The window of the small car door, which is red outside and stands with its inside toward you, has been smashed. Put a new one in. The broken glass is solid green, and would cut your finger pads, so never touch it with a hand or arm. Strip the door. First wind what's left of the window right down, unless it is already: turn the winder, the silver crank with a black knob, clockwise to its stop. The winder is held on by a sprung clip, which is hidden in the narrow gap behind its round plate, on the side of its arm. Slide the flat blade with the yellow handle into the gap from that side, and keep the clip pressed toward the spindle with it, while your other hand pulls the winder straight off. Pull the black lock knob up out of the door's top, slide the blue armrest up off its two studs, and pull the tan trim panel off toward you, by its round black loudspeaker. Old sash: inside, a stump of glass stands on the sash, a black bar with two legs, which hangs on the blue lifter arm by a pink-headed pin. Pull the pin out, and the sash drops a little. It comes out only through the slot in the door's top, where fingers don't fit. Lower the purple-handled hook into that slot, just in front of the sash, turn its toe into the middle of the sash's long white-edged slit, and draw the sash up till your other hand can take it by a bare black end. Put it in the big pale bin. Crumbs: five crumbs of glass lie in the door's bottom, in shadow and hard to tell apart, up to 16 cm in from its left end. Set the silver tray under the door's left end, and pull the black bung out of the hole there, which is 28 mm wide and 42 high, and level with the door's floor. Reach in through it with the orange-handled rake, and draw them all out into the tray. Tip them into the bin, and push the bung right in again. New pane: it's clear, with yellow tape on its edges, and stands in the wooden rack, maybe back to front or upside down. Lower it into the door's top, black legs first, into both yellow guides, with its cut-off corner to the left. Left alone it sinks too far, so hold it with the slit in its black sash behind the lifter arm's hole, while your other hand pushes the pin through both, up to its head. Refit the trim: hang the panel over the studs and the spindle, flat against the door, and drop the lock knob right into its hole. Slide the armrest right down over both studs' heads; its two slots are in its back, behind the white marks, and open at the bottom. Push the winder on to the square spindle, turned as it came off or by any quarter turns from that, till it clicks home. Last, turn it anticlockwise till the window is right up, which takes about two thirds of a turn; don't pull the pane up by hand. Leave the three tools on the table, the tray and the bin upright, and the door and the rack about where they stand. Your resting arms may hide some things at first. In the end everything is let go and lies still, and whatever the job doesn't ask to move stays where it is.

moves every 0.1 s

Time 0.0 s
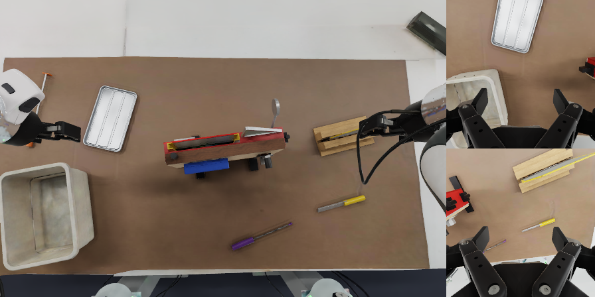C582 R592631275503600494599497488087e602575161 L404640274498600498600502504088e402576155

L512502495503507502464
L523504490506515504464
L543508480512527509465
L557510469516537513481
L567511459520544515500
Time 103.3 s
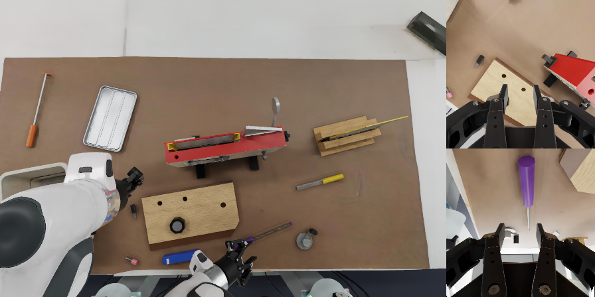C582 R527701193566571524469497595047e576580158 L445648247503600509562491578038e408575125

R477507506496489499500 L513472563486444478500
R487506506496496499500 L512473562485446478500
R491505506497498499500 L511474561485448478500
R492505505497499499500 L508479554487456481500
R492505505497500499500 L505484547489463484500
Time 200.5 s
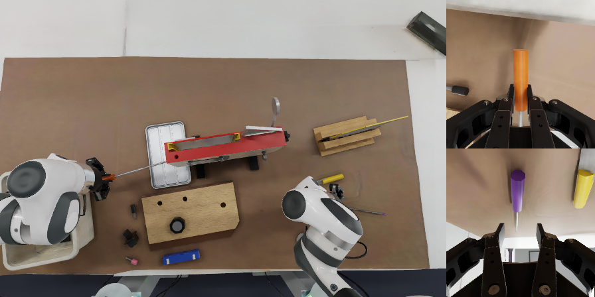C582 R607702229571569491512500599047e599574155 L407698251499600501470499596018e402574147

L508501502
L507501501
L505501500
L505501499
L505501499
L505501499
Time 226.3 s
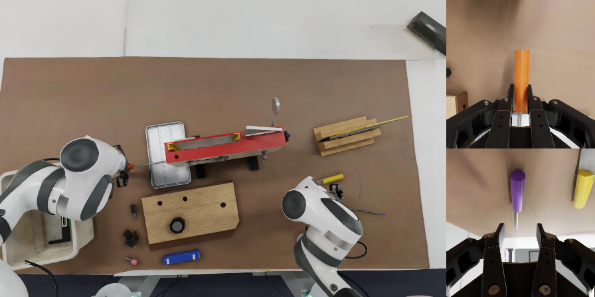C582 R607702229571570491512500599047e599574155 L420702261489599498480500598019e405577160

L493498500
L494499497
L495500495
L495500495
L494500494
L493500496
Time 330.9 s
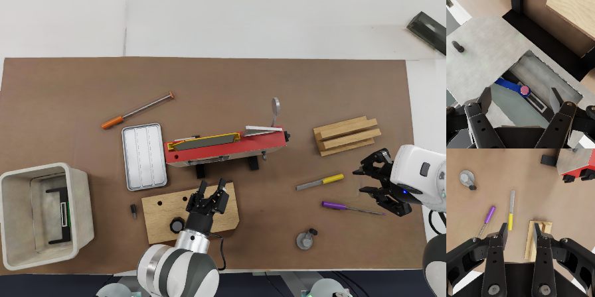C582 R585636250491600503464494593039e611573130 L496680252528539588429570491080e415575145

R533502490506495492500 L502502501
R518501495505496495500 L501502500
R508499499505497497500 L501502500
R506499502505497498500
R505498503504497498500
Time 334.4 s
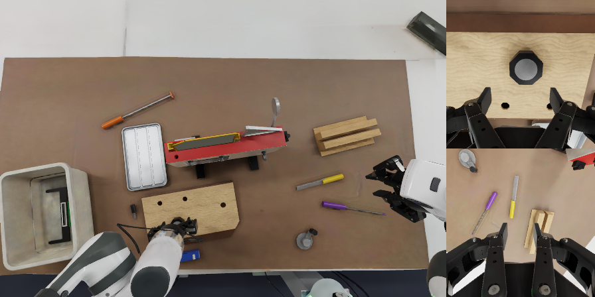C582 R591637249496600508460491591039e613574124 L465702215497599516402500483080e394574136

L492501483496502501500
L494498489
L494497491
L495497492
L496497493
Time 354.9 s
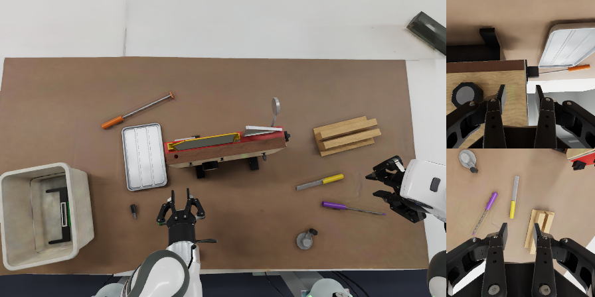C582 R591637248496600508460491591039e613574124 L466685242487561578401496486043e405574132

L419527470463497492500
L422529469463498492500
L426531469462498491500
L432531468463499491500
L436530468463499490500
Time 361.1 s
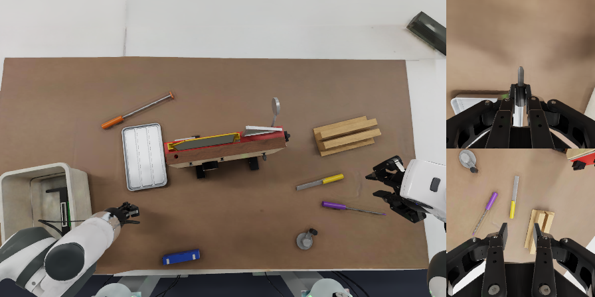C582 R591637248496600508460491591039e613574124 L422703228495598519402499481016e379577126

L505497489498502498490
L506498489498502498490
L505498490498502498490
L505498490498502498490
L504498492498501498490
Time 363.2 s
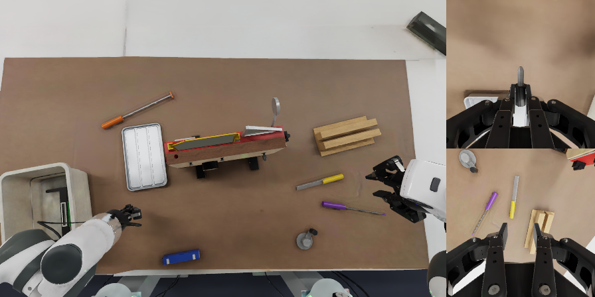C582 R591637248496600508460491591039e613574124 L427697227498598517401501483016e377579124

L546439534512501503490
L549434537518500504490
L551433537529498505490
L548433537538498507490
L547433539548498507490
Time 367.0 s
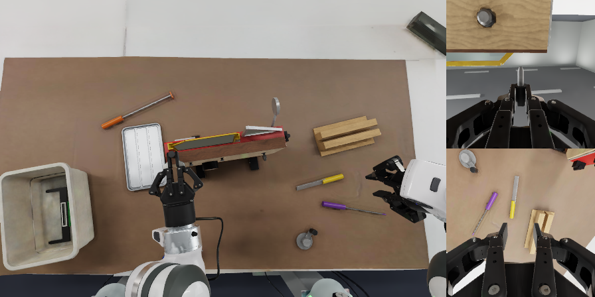C582 R591637248496600508460491591039e613574124 L470641267486501599401500486016e410574133

L497513501502499503490
L498514501
L499512501
L499509501
L499506500
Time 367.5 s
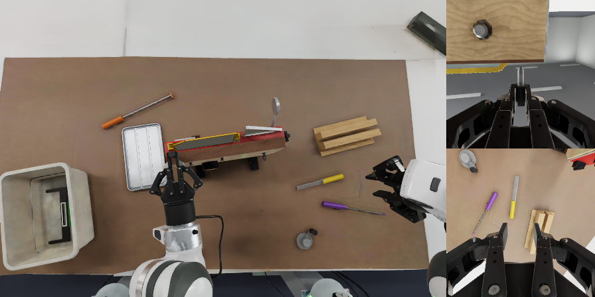C582 R591637248496600508460491591039e613574124 L470644268485498599401498485016e411574136

L499504499
L499503499
L499503499
L499504500
L500505500
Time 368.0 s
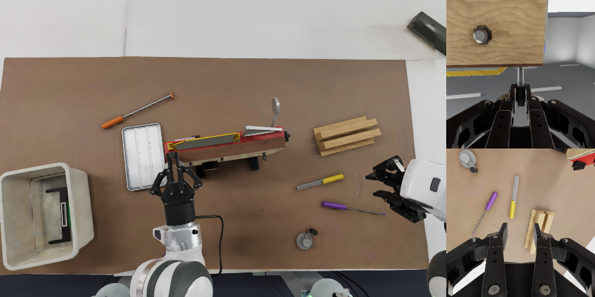C582 R591637248496600508460491591039e613574124 L470645267485498599401498485016e411574136

L500506500
L500506500
L500506501
L500506501
L500506501
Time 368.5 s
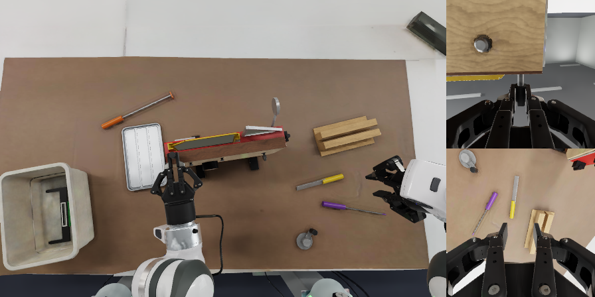C582 R591637248496600508460491591039e613574124 L470647268485498599401498485016e412574138

L500505500
L500503500
L499502500
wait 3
L499503500
L499505500
L499507500
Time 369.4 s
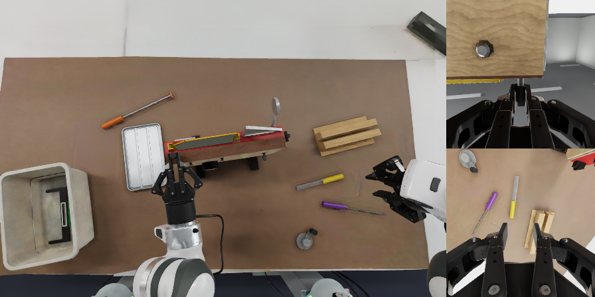C582 R591637248496600508460491591039e613574124 L470648267485498599401498485016e412574139

L499509500
L499510500
L499511500
L499509501
L499506501
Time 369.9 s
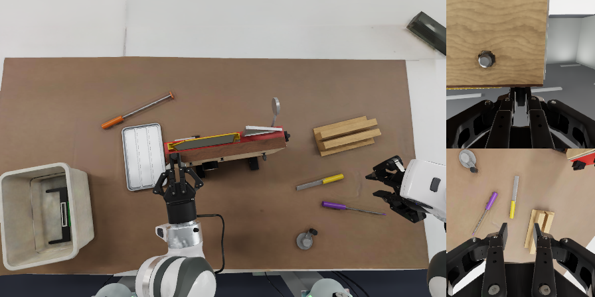C582 R591637248496600508460491591039e613574124 L470651267485498599401498485016e413575141

L499503501500500500528
L499501500500500500528
L499501500500500500528
L499501500500500500518
L499500500500500500505
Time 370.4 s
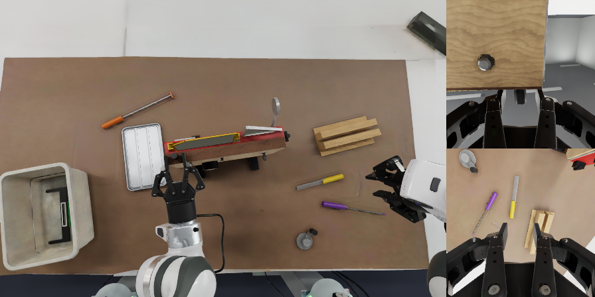C582 R591637248496600508460491591039e613574124 L470652267485498599401498485044e413575141

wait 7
L502499491
L504498483
L504496471
L503493461
L498502447492494489506
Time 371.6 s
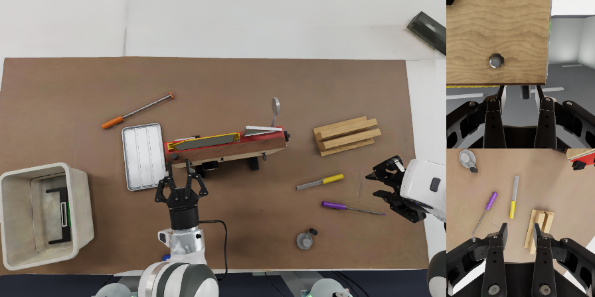C582 R591637248496600508460491591039e613574124 L472652262486499599401499486044e412575138

L494512437485491480506
L492524433477488469506
L490530434472486462500
L488535437469484458500
L488538439468482455500
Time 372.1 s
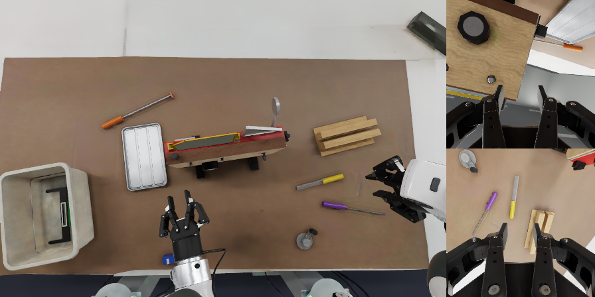C582 R591637248496600508460491591039e613574124 L470665239476538589412529463049e404575125

L490540439468479456500
L491542437467476457500
L494543436467472461500
L496543436467469464500
L498542437467466468500
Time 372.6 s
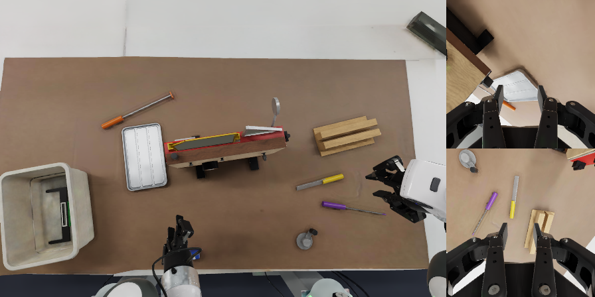C582 R591637248496600508460491591039e613574124 L466684217479582553453539421049e393576121

L500541439466464471500
L501539441467463474500
L502537444467462476500
L503531453472468480500
L505525462477473483500
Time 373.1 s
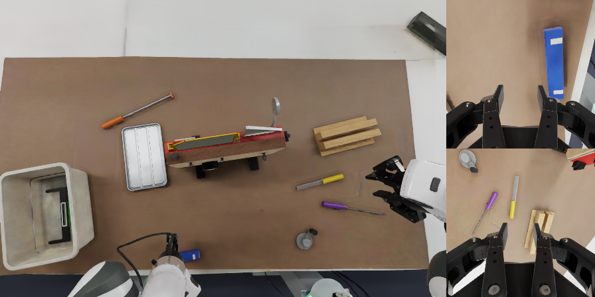C582 R591637248496600508460491591039e613574124 L463700196491599507503507400049e389576125

L508514477486483488500
L512505489493490491500
L514499496498495494500
L515497499500497495500
L515496500500498495500
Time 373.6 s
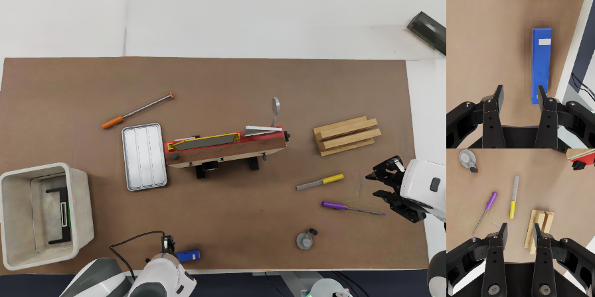C582 R591637248496600508460491591039e613574124 L462703191495600498514498401049e387576126

L515496500500499495500
L512497501500499496500
L508498501
L505498501
L503499501
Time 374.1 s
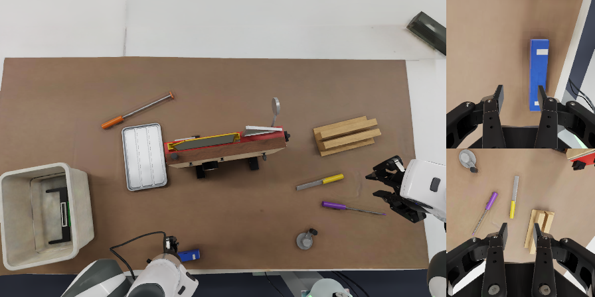C582 R591637248496600508460491591039e613574124 L465702191499600497516498401049e387576126

L502499501
hold
hold
hold
hold
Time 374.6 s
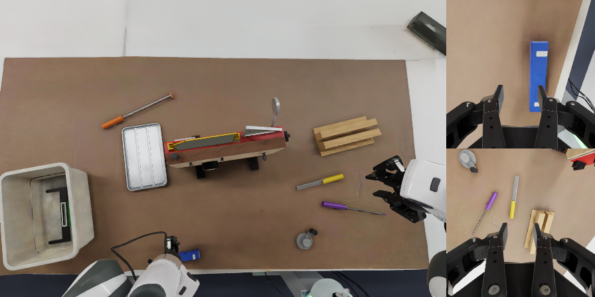C582 R591637248496600508460491591039e613574124 L466702191499600498516498401049e387576127

hold
hold
hold
hold
hold
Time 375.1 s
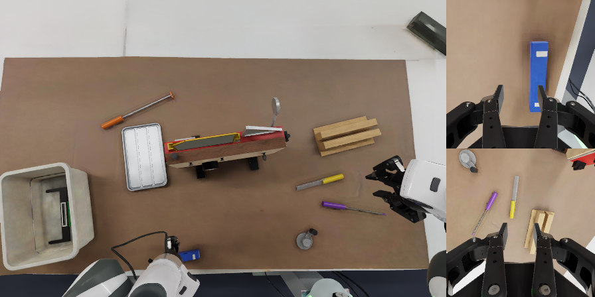C582 R591637248496600508460491591039e613574124 L466702191499600498515498401049e388575127

L500505493
L501510486501500500500
L502516480
L503520477
L502521480502499499500
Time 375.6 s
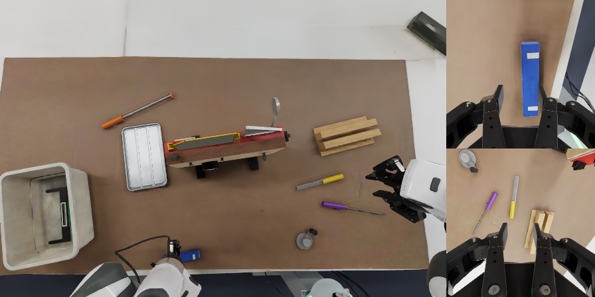C582 R591637248496600508460491591039e613574124 L467705187499600498513498401049e389575127

L502521484502498499500
L501520489501497499500
L500520492501497499500
L500517494501497499500
L501515494501497499500
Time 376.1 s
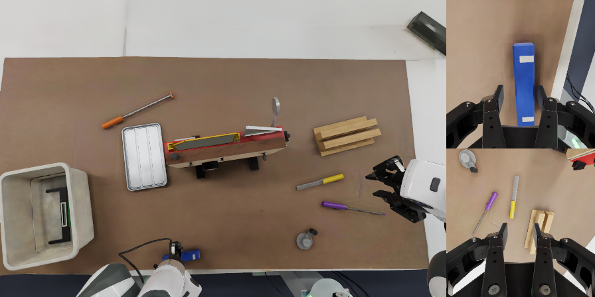C582 R591637248496600508460491591039e613574124 L467712185500600498512498401049e392575129

L501513494501497499500
L501512495501497500500
L500509494501497500500
L500506494501497500500
L500504495501497499500
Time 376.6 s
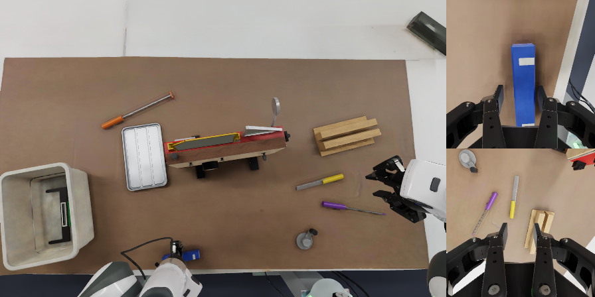C582 R591637248496600508460491591039e613574124 L467714185499600498512498401049e395574131

L501503495501497499500
L501502495501497499500
L500502495501497499500
L500502495501498499460
L499501496500499500460
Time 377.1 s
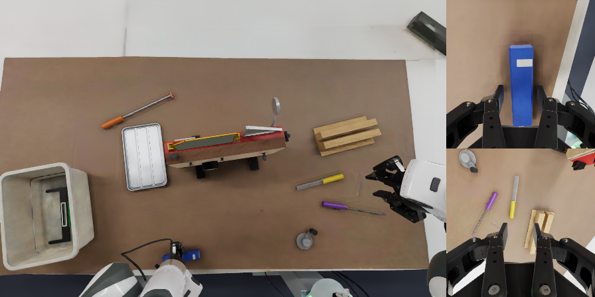C582 R591637248496600508460491591039e613574124 L467715184500600499514499401040e395574131

L499500498500499500460
L499499500500500500468
L499499501500500500472
L499499501500500500473
L499499501500500500473
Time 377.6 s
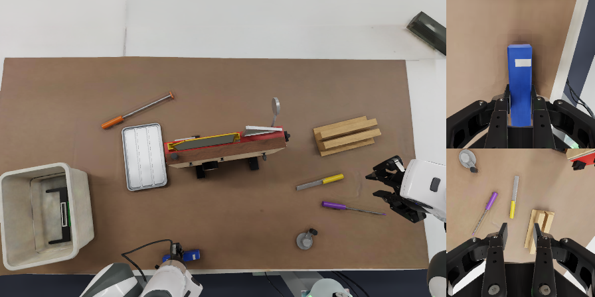C582 R591637248496600508460491591039e613574124 L467715183500600498515499401027e394574131

hold
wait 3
L499490501
L499482501
L499470500
L500460500
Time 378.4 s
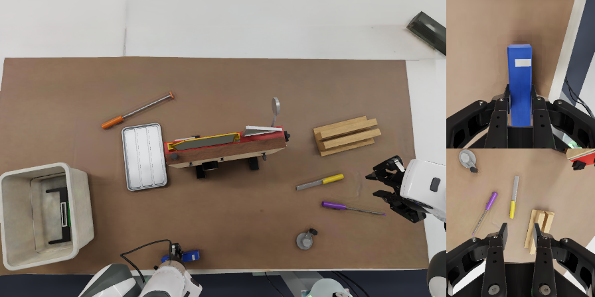C582 R591637248496600508460491591039e613574124 L467713183500600498515498401027e392575130

L501458501
L500460501
L500472500
L499483500
L499491500
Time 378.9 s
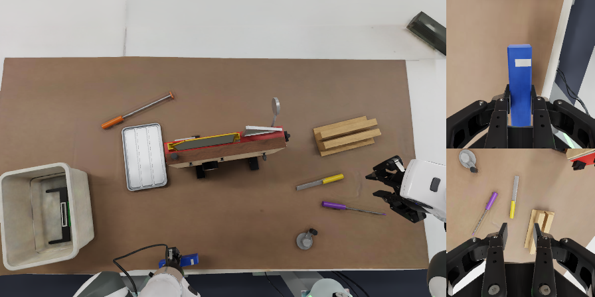C582 R591637248496600508460491591039e613574124 L467703184501600499515499401027e384577123

L499495500
L499496500
L499496500
L500495500
L501495501
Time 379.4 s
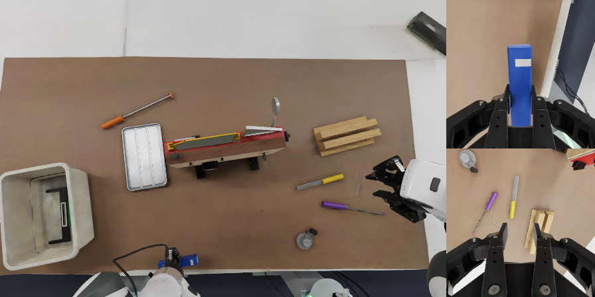C582 R591637248496600508460491591039e613574124 L467702183500600498515498401027e384577123

L501496501
L500498501
hold
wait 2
L504493511508500501490
L508485522516500502490
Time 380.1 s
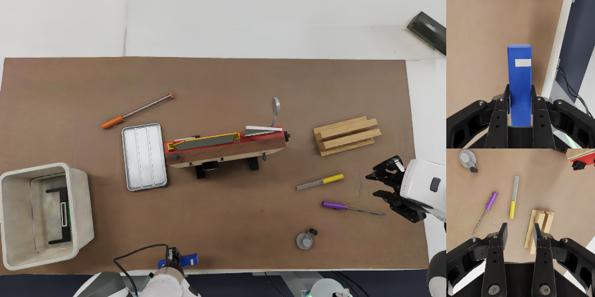C582 R591637248496600508460491591039e613574124 L467700185499600501514501401027e384577122

L517471541529500503490
L525461555538499504490
L529454566545499504490
L532452570548499505490
L533452571548500505490
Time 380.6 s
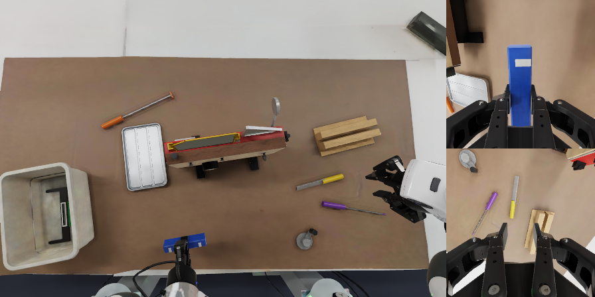C582 R591637248496600508460491591039e613574124 L474684207491585552513553416027e392578112

L534453570547500505490
L535455569546501505490
L537457569545501505490
L538461566542501505490
L537464563540501505490e571502533
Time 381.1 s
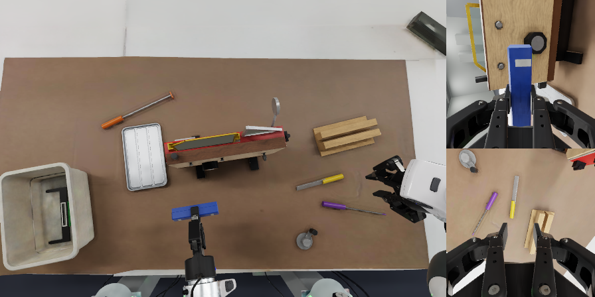C582 R591637248496600508460491591039e613574124 L484661233485531594505595469027e416582105

L534474553531501504490e558499543
L530485544523501502490
L523497536513501500490
L516504532507500499490
L509511530502500499490
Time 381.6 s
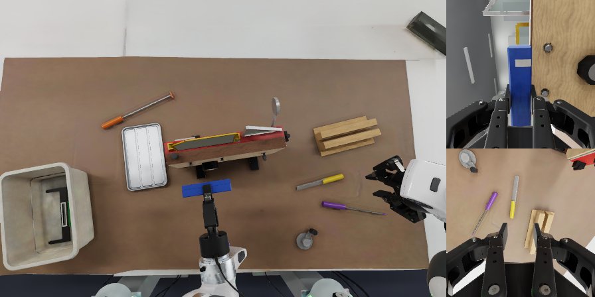C582 R591637248496600508460491591039e613574124 L491651248485497599499600503027e434584113

L505515528
L502519527497501498490
L501521526496501498490
L501520518495501498490
L502519511494500498490
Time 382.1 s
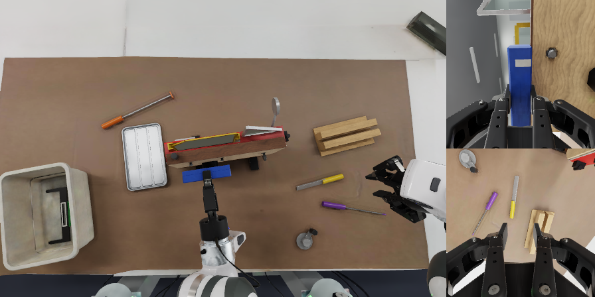C582 R591637248496600508460491591039e613574124 L491652257485493599498600507027e440586119

L504516505494501497490
L505515502494501497490
L504516501494501497490
L503516502494501498490
L501515502494501498490
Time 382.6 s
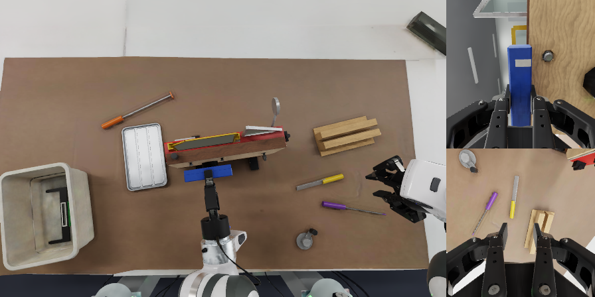C582 R591637248496600508460491591039e613574124 L492654257485494599499600505027e440586120

L500511503495500498490
L500506502497500499490
L501503501
hold
hold
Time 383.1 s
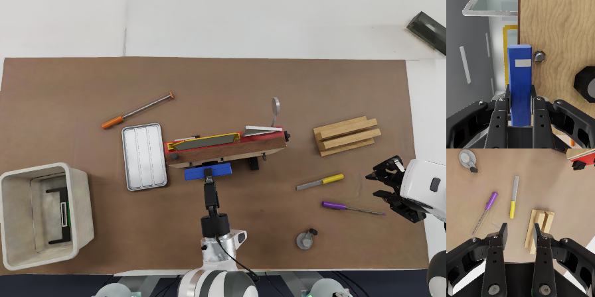C582 R591637248496600508460491591039e613574124 L492657258485500599502600501027e439584123

L501498499
L500498499
L500497500
L499498500
L499498500
L499498500
L499498500
L498498502
L497499505
L496499507501499501490
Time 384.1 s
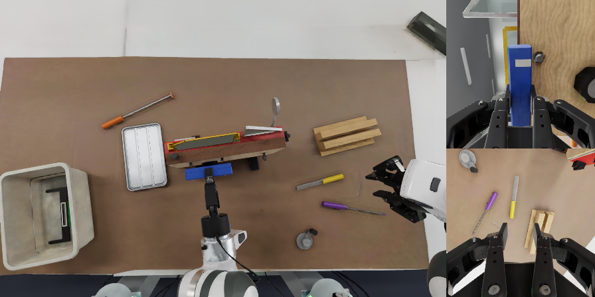C582 R591637248496600508460491591039e613574124 L492657258486499599501600501027e439584123

L496500509
L497500510500498500490
L499500510
L500501509
L501502507
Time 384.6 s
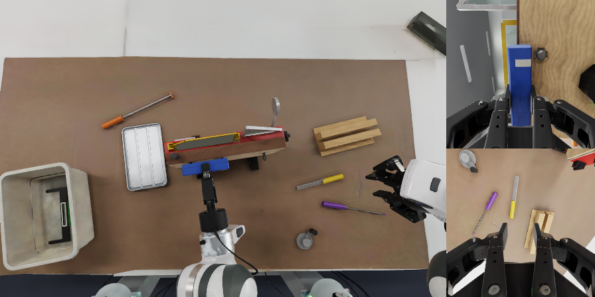C582 R591637248496600508460491591039e613574124 L490657262484499599501600501027e440585125

L502502506
L502502505
L503501504
L503501503
L503500502
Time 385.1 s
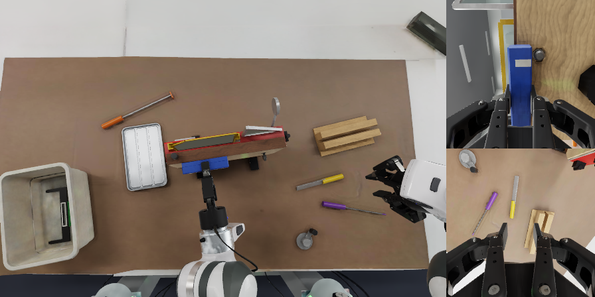C582 R591637248496600508460491591039e613574124 L490657263483500599500600500027e441585125

L502500502
L502500502
L502500502
L502501502
L501503502
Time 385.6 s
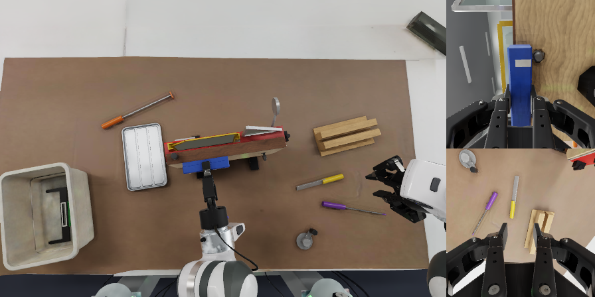C582 R591637248496600508460491591039e613574124 L490658263484500599500600500027e442586125

L500504501
L499505501
L498506501
L498507501
L498508501
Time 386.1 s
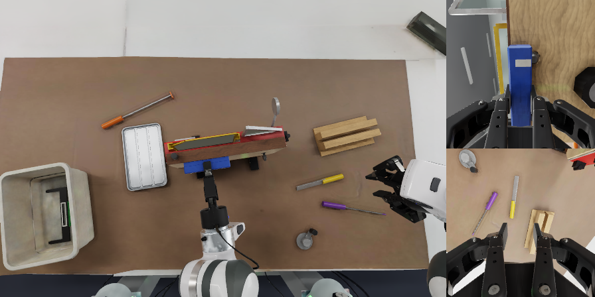C582 R591637248496600508460491591039e613574124 L491659263484499599498600501027e444587124

L497508501
L497507501
L496507501
L496505501
L496503501
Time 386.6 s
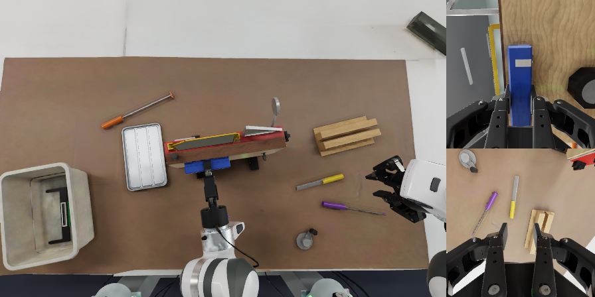C582 R591637248496600508460491591039e613574124 L491661263485499599498600501027e445588124

L496502501
L496502501
L496502501
L496502501
L496502501
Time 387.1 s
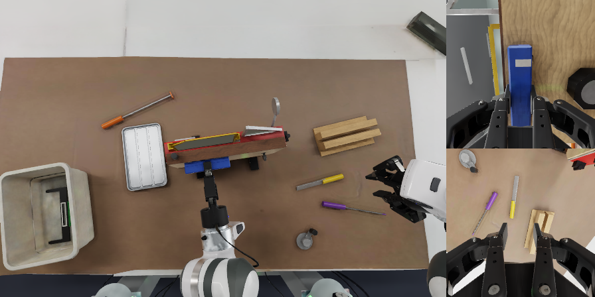C582 R591637248496600508460491591039e613574124 L491662263485499599499600501027e446588124

L496501501
L496501501
L496501501
L496501501
L496501501
L496501501
L496502500
L496504500
L496505500
L496506500
L496507500
L496509500
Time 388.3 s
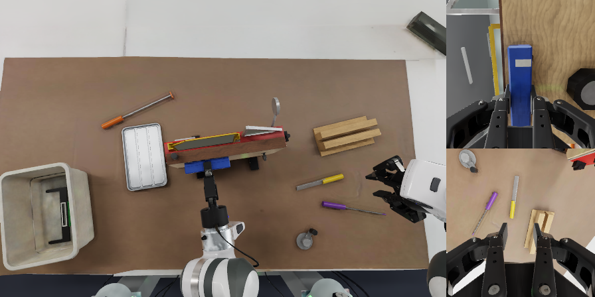C582 R591637248496600508460491591039e613574124 L491662263485498599500600502027e446589124

L496509500
L496509500
L496508500
L496508500
L496508500498498499523
